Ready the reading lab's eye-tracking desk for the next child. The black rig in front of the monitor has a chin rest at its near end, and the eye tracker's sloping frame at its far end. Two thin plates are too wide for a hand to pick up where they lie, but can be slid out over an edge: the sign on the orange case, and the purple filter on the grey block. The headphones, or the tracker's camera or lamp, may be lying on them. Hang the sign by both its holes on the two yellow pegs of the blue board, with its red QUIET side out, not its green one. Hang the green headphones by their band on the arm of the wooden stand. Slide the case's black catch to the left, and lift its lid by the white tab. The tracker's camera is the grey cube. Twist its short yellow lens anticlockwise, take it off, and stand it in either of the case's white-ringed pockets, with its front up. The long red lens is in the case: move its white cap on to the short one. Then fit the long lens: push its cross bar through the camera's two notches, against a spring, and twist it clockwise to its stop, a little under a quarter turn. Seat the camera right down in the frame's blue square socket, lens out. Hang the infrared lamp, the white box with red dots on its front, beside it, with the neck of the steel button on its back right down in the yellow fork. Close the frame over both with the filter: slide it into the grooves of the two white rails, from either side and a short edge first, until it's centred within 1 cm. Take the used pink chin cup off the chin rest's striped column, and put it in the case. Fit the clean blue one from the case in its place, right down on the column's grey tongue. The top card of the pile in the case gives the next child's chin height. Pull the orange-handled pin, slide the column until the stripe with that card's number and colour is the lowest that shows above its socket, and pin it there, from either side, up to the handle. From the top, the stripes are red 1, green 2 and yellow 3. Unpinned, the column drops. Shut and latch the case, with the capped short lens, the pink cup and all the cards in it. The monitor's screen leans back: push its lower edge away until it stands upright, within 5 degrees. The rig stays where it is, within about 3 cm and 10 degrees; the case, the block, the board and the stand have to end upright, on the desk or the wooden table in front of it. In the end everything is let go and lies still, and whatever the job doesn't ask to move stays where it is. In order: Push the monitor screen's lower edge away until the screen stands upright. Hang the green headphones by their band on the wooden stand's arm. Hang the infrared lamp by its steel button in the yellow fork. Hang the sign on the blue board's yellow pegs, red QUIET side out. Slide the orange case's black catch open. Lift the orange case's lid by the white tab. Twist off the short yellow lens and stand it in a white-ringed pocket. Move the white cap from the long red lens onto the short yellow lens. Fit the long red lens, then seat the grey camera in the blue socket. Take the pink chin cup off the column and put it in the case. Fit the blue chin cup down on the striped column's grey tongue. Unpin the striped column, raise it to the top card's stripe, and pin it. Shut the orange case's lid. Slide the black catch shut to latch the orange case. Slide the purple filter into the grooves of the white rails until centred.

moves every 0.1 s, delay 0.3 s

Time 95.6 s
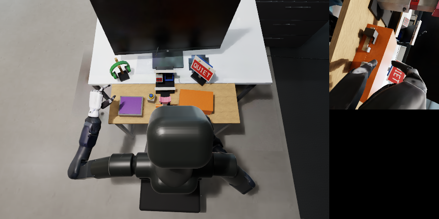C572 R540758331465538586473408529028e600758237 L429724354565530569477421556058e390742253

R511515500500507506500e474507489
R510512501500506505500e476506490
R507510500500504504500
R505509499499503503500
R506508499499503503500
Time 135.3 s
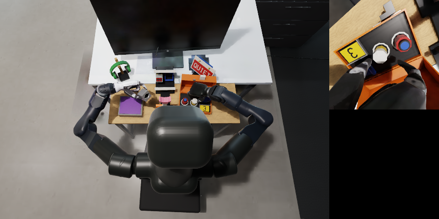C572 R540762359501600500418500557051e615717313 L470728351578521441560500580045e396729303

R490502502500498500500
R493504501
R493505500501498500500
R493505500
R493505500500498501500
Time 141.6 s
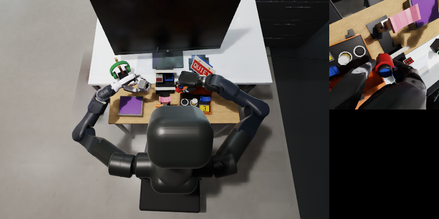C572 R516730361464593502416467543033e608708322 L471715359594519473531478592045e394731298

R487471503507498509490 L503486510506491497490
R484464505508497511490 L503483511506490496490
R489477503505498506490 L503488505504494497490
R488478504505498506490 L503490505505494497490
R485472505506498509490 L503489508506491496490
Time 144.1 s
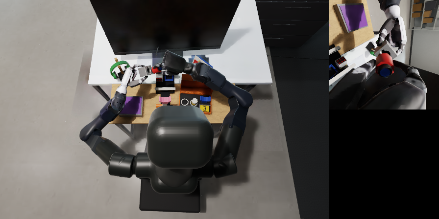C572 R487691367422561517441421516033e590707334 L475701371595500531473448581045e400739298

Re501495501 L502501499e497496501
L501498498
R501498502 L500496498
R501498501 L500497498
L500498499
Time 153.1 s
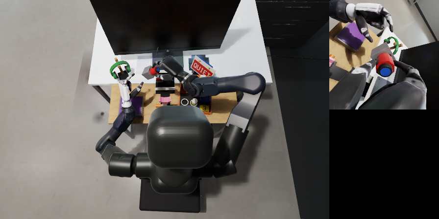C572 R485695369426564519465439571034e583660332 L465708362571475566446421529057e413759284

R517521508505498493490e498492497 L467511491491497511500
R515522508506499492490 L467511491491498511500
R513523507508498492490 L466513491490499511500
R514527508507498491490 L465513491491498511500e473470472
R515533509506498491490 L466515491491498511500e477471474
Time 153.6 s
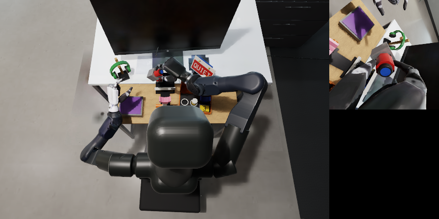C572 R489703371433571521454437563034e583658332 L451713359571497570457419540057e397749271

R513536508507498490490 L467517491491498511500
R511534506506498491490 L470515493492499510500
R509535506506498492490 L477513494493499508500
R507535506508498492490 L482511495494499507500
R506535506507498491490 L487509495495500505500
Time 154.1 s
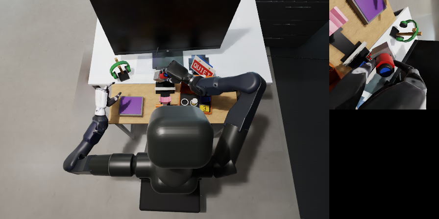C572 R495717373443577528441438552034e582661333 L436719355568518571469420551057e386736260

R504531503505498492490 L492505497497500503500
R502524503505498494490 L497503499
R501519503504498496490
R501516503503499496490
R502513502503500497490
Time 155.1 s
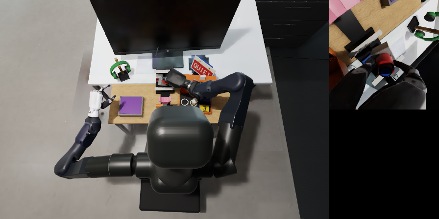C572 R498738376457582539427443538034e575671339 L430723354566529569476421557057e381728256

R501506501e502506501
R502504501e504505500
R502501501
R504500503
R503500503
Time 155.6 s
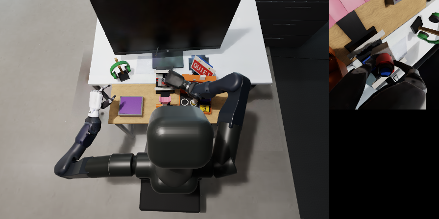C572 R497742376460582540424445535034e574673339 L430723354566529569476421557057e381728256

R503500502
R503500501
hold
hold
hold
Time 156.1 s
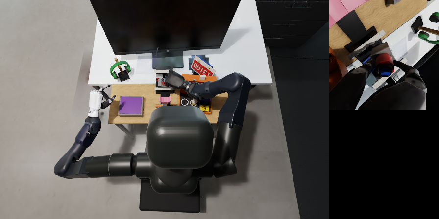C572 R497742376460582541424445536034e574673339 L430723354566529569476421557057e381728256

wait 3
R503501498502497499490
R506501496503494499490
R511503497507492497490
R514504499510491495490
R514507504513495493490e514509499
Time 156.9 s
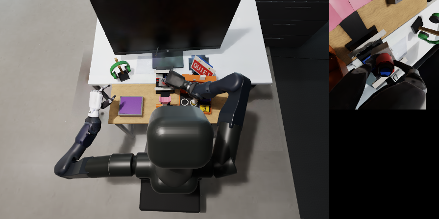C572 R498742375459582541423445532034e575673339 L430723354566529569476421557057e381728256

R512509509516498493490e523521498
R509513515514505494490
R510520517511511494490e552583485
R512526520507517496490e534587484
R510535517504518495490
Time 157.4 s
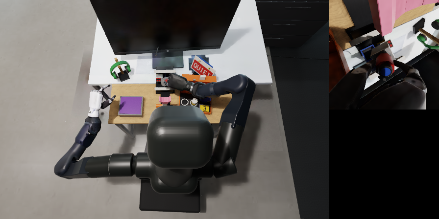C572 R501744376462575555413450508034e581679338 L430723354566529569476421557057e381728256

R501537510501516496490
R492531506501513496490e484556492
R489523504500509498490
R491521502498507499490
R494515504499504499490
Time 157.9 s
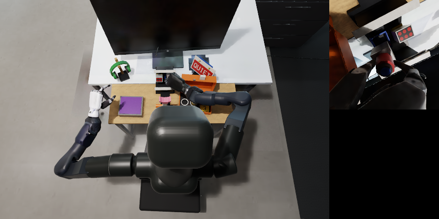C572 R505754387488567573411460523034e591710333 L430723354566529569476421557057e381728256

R495509506e494522493
R496505504e498523491
R498508499
R498507498
R498502501
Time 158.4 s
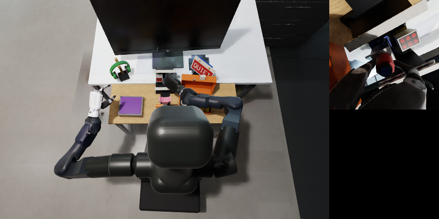C572 R503760390496567574412462529034e586722331 L430723354566529569476421557057e381728256

R500499503e499516492
R502499504e501519490
R502504500
R502506498
R498505498
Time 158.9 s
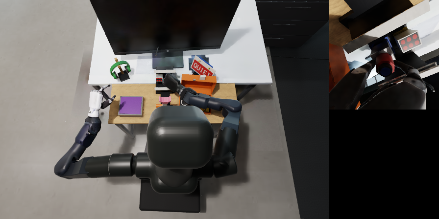C572 R503762391496568573412463529034e586727329 L430723354566529569476421557057e381728256

R495505498e494519491
R495502501e493519491
R496501502
R500499503
R502498503
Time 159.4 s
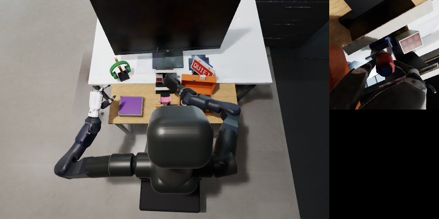C572 R503763391496567574412463530034e585732326 L430723354566529569476421557057e381728256

R502498502
R499500500e498508495
R497502499e496511494
R499503499
R498502498
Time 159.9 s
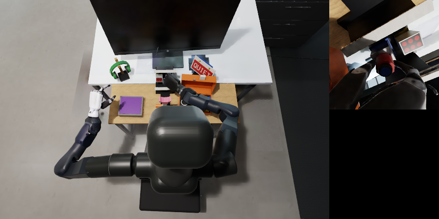C572 R503763392496568573412463530034e584734325 L430723354566529569476421557057e381728256

hold
hold
hold
hold
hold
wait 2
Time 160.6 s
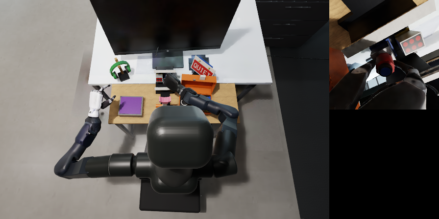C572 R503764392496568573413462531034e584736324 L430723354566529569476421557057e381728256

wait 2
R500502502
R499504505
R499505505
R499505505
R499505505
R500505505
R500503503
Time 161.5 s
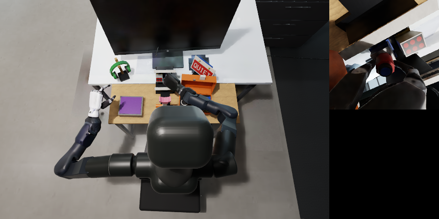C572 R503765393496568573413462531034e583737324 L430723354566529569476421557057e381728256

R500501502
hold
hold
R500501501500500500522
R500501501500499500522
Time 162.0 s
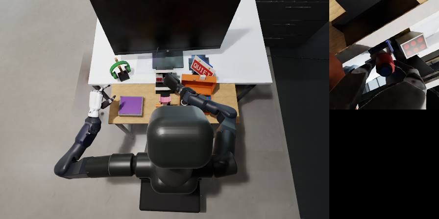C572 R502766394496568573413461531034e582737324 L430723354566529569476421557058e381728256

R500501501500500500515
R501502500500500499505
hold
hold
hold
R502494492
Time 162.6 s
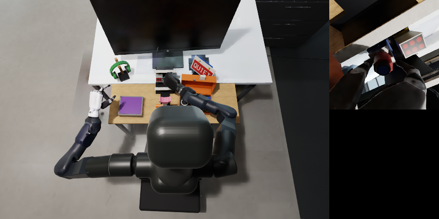C572 R502766395495567574413461530045e582737324 L430723354566529569476421557058e381728256

R502486485
R502478477497498499540
R505475474495497498540
R504468471491493497520
R503463469488490495506
R501456468489490494500
R499452467491490494500e505462516
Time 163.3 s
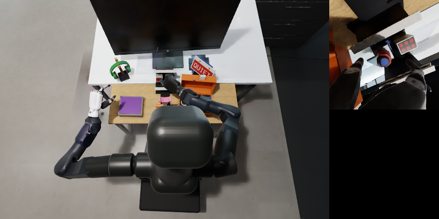C572 R502759384494574568411466530083e587733325 L430723354566529569476421557058e381728256

R495452464491489494500
R493452464491489494500
R491453463492489493500
R490454462493489493500
R490466471496491495500
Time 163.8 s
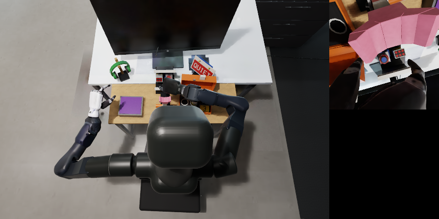C572 R501742364493589545404482520085e590717331 L430723354566529569476421557058e381728256

R492478483498494497500
R495488487497496497500
R496493488497497497500
R497495490498498498500
R497495492498498499500e498487502
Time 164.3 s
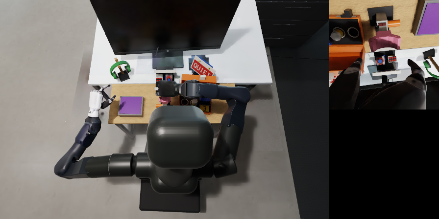C572 R498726350496594534401493508085e585701337 L430723354566529569476421557058e381728256

R498500493497498499500e500489501
R499502494498498498500
R501504495497498498500
R500505495497497498500
R500504497498498498500
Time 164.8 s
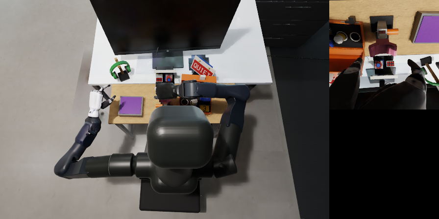C572 R496725345497596529400496503085e583697338 L430723354566529569476421557058e381728256

R500502498
hold
R500501498
R500501498
hold
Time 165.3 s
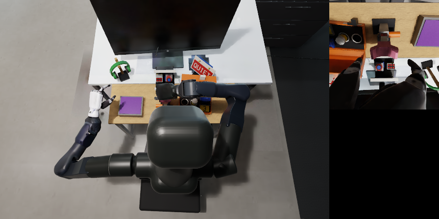C572 R497726344499596527400499502085e583697339 L430723354566529569476421557058e381728256

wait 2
R500507502
R499512503
R499514505
R500513503
R500510503
R500509503
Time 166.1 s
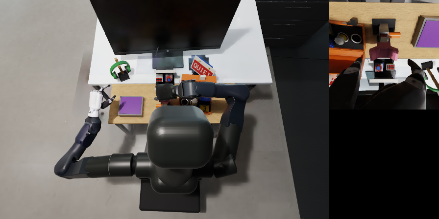C572 R497729345499596527400499501085e583698338 L430723354566529569476421557058e381728256

R500508503e503499499
R500509503e504498499
R502508505
R502504505
R501501503500502501460
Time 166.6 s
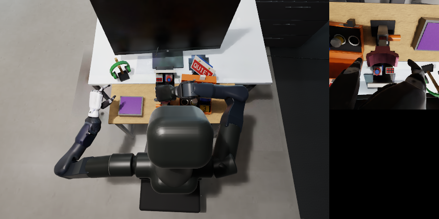C572 R496734345499597525400499500085e583700338 L430723354566529569476421557058e381728256

R501500503500501501460
R501500502501501500460
R500500502501501500460
R500500502501501500460
R501500502500501500460
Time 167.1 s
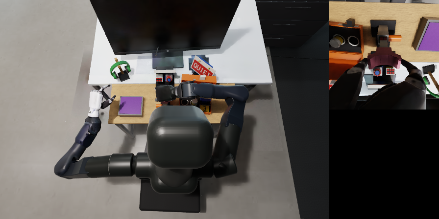C572 R496735346499597526400499500065e583700338 L430723354566529569476421557058e381728256

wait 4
R500489501
R500479501
R506473502501502501490
R511470504503504503490
R522490505502504502490
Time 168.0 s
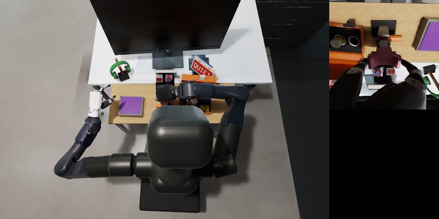C572 R497734345500597525400500501065e584700338 L430723354566529569476421557058e381728256

R529509506502504501490
R530518505500504501490
R529524503
R529528504499502500490e529510483
R529530503e528509482
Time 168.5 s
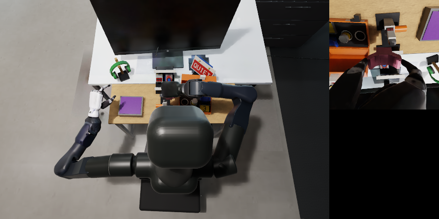C572 R504728348498596529400496507065e591696335 L430723354566529569476421557058e381728256

R521520501
R519520500499501499490
R521525501
R525530500498501499490
R518522499497502499490e514498490
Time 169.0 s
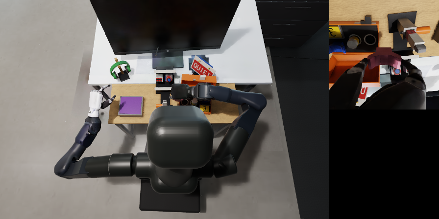C572 R516739350499596529401496510065e603701328 L430723354566529569476421557058e381728256

R515520498e511494492
R515517500500500498490
R515516500
R511515498
R509513498e505494496
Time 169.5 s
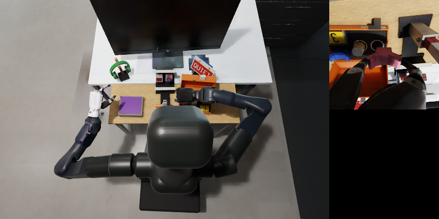C572 R524750350500596528401497511065e609703323 L430723354566529569476421557058e381728256

R507511498498500499490e504490498
R508508500
R504503502
R504505500
R504506499e502491500
